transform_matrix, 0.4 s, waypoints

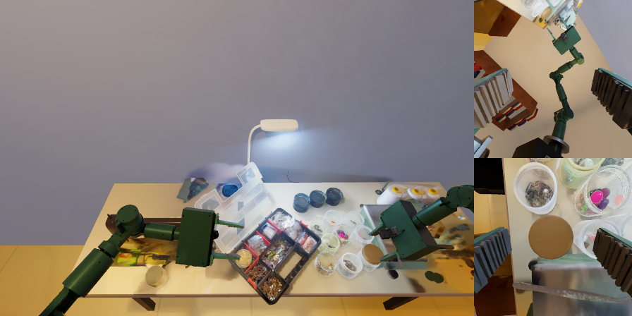R 397 -478 144, 0 26 -97, 100 0 0, 80. L 348 6 275, -8 -99 -8, 76 -11 64, 80. Base. Camera 58 -1 902, 71 1 -71, 1 -100 -1
right matrix: -0.001 1.000 0.000 0.397 0.965 0.001 0.261 -0.478 0.261 0.000 -0.965 0.144; gripper: 0.080
left matrix: 0.643 0.761 -0.083 0.348 0.007 -0.114 -0.993 0.006 -0.766 0.638 -0.079 0.275; gripper: 0.080
base: 0.000 0.000 0.000

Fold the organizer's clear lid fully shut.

right matrix: -0.002 1.000 -0.002 0.397 0.965 0.002 0.261 -0.478 0.261 -0.002 -0.965 0.144
left matrix: 0.947 0.095 -0.306 0.357 -0.205 -0.556 -0.806 -0.007 -0.246 0.826 -0.507 0.279
